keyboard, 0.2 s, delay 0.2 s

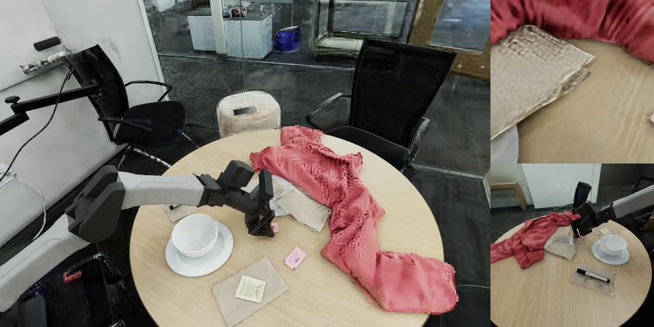R 21 677 531, 79 61 0, 0 0 -100, 63. Camera 689, -5 63 77, 100 8 0

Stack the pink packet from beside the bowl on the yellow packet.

> x2
